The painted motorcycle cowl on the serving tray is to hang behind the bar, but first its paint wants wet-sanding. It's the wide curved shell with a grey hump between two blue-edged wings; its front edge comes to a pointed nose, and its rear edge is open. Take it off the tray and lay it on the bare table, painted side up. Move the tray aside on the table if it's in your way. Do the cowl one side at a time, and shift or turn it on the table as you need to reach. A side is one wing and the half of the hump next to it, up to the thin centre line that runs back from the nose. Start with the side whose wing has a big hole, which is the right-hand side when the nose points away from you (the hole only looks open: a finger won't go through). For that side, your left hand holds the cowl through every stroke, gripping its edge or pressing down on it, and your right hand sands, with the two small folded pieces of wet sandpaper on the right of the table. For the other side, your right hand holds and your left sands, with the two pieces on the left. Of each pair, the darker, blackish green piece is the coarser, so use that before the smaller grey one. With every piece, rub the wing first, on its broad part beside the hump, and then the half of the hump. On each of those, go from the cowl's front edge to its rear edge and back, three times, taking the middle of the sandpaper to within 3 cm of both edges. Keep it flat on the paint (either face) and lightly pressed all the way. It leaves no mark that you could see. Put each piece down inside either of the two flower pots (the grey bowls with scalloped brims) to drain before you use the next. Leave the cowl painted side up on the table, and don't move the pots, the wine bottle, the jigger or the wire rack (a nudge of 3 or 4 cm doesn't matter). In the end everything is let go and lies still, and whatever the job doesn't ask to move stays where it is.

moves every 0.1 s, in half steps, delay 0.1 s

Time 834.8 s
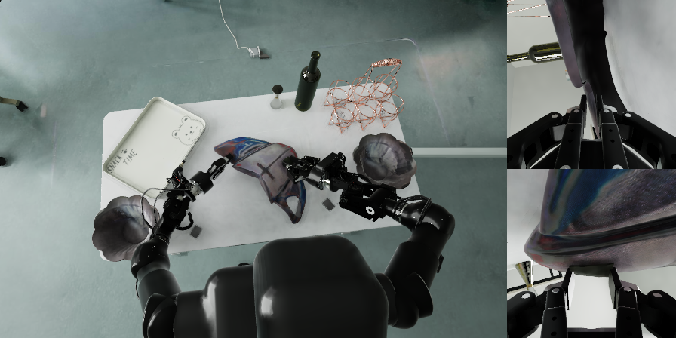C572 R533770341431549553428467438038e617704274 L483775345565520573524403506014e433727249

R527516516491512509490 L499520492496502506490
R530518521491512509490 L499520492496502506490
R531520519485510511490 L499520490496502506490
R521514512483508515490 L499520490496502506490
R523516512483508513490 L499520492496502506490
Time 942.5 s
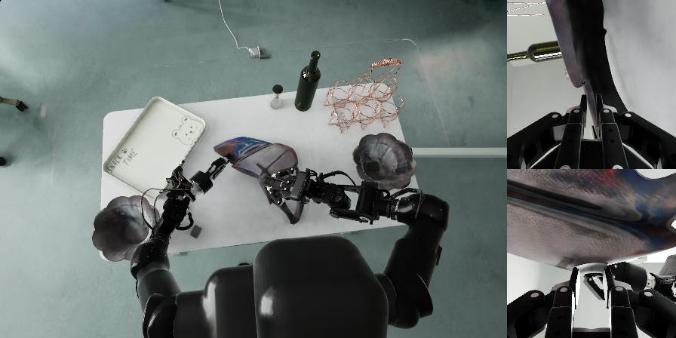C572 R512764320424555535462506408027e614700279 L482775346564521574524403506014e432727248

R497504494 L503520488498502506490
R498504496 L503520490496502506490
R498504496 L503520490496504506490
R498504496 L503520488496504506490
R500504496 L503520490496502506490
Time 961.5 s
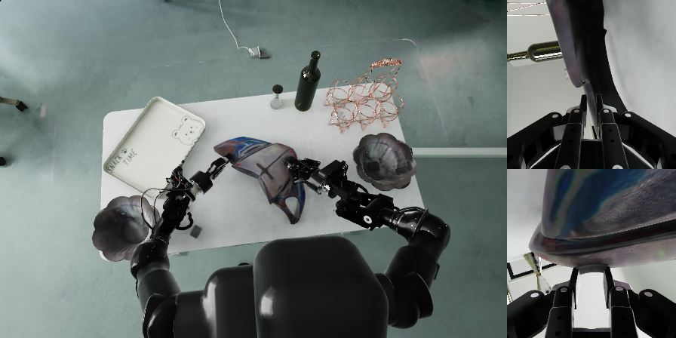C572 R534770342433540563426464444027e617711268 L482775346564521574524403506014e432727249

R523518510487508511490 L503520490496504506490
R523520512483508513490 L503520490496504506490
R521518510483506513490 L503520490496502506490
R521520508485506513490 L503520488498502506490
R520520506485506511490 L503520488498502506490
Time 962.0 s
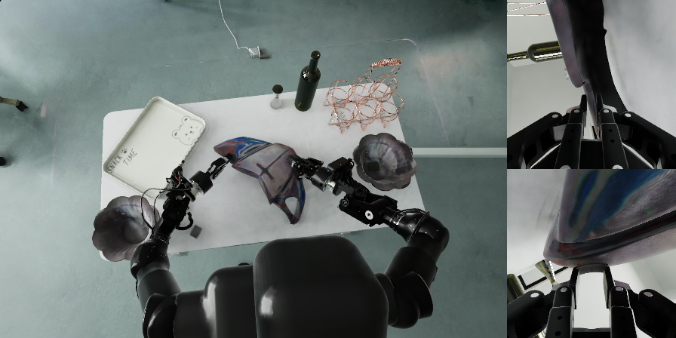C572 R538772345431538562429449452027e617713267 L482775346564521574524403506014e432727249

R514518503489504507490 L503520488496504506490
R512516503489502511490 L503520488496504506490
R514518503484502519490 L503520490496504506490
R516518503484502519490 L503520490496502506490
R510516501491502509490 L503520488496502506490
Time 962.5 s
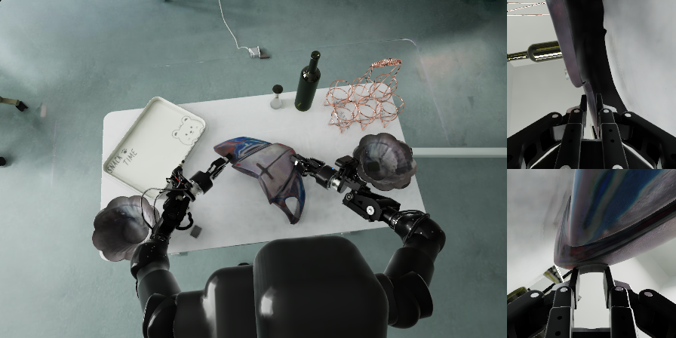C572 R541775346427535559436434460027e616715266 L482775346564521574524403506014e432727249

R504510500 L503520488496502506490
R500508498 L503520490498504506490
R500508498 L503520490498504506490
R500508498 L503520488496502506490
R500506496 L503520488496502506490
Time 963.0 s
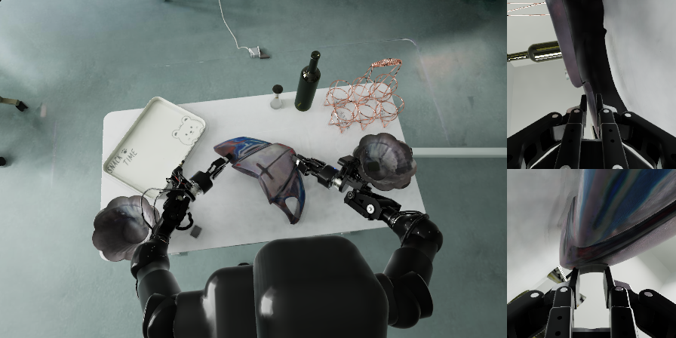C572 R542775347426534559438432461027e615716266 L482775346564521574524403506014e432727249

R500506496 L503520488496504506490
R500506496 L503520490496504506490
R500506496 L503520490496504506490
R500506496 L503520488498502506490
R500506496 L503520488498502506490
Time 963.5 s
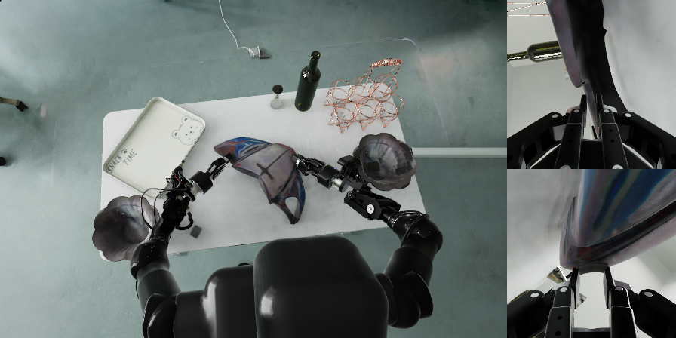C572 R542775347427534559438432461027e615716266 L482775346564521574524403507014e432727248

R500506496 L503520488496502506490
R500506496 L503520488496504506490
R500506496 L503520490496504504490
R500506496 L503520490496504504490
R500506496 L503520488498502506490
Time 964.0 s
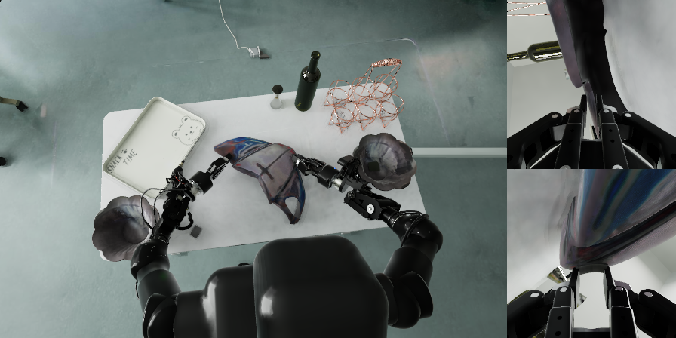C572 R542775347427534559438432461027e615716266 L482775346564521574524403507014e432727249

R500506496 L503520488498502506490
R500506496 L503520488496502506490
R500506496 L503520490496504506490
R500506496 L503520490496504506490
R500506496 L503520488496504506490
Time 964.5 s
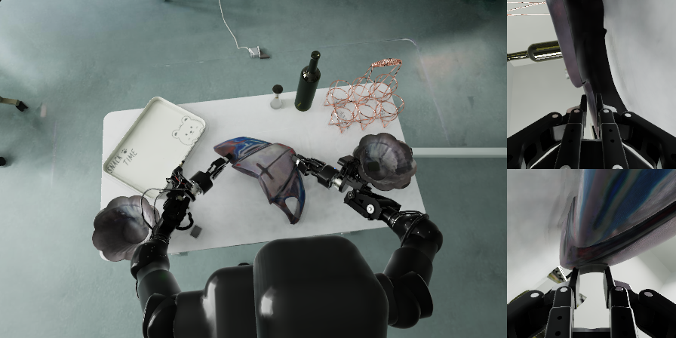C572 R542775347427534559438432461027e615716266 L482775346564521574524403507014e432727248

R500506496 L503520488498502506490
R500506496 L503520490498502506490
R500500496 L503520488496504506490
R500492496 L503520488496504506490
R500472496 L503520490496504506490
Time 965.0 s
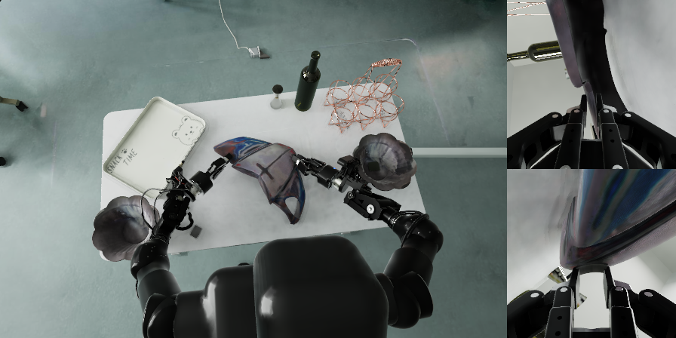C572 R542775346427534559437432462027e616715266 L482775346564521574524403506014e432727248

R502454500 L503520490496502506490
R526444506500508494490 L503520488498502506490
R548442508501514488490 L503520488498502506490
R564450505499516484490 L503520488496504506490
R574460506499520482490 L503520488496504506490
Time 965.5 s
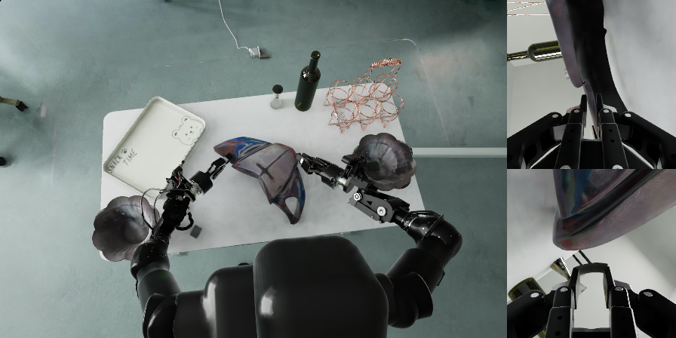C572 R547767345432541561431435468027e623708264 L482775346564521574524403506014e432727248

R570466506499518484490 L503520490496504506490
R568468504497518484490 L503520490496504506490
R574468504497520482490 L503520488496502506490
R568466506499518484490 L503520488498502506490
R570468506497516484490 L503520490498502506490
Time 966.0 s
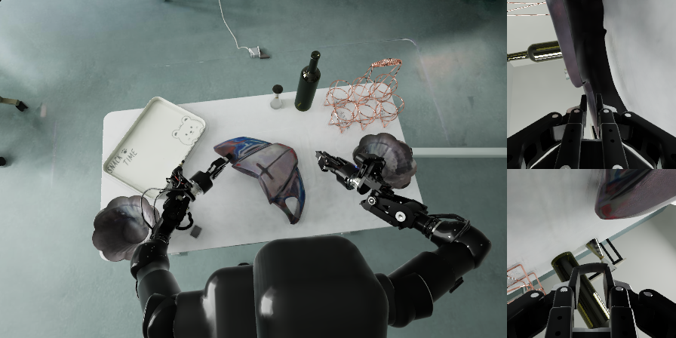C572 R564761344450553569418446482027e632697259 L482775346564521574524403507014e432727248

R574470504496516482490 L503520490496504506490
R568470506497514482490 L503520488496504506490
R566474505494510481490 L503520488496502506490
R572478504492506479490 L503520490496502506490
R563476509495506484490 L503520490496504506490
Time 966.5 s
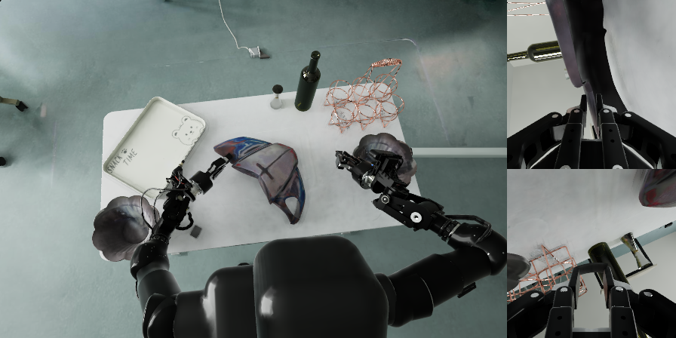C572 R580757343468566568409460495027e636687256 L482775346564521574524403507014e432727248

R564482507491502483490 L503520488498504506490
R570488504486498479490 L503520488498502506490
R563486509489500483490 L503520490496502506490
R561488509489498483490 L503520488496502506490
R570494506484494481490 L503520488496504506490
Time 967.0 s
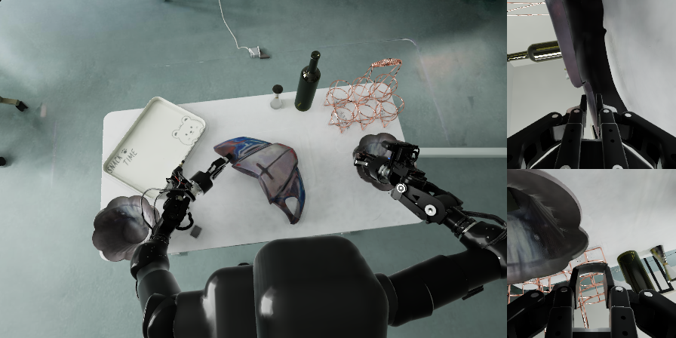C572 R596756342479578559403475498027e637680255 L482775346564521574524403506014e432727248

R559490509487496485490 L503520488496504504490
R557490511489496485490 L503520490496504504490
R566498505484492481490 L503520490498502506490
R549496510489496485490 L503520488498502506490
R535504513493498489490 L503520488496502506490
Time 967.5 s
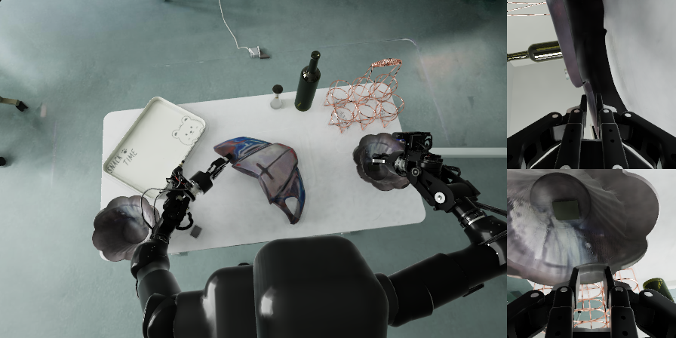C572 R612757341490589544400491495027e636678257 L482775346564521574524403506014e432727249

R540520507489494489490 L503520488496504506490
R533536511493496491490 L503520490496504506490
R515544515496500496490 L503520490496504506490
R499558512 L503520488498502506490
R495564512 L503520488498502506490
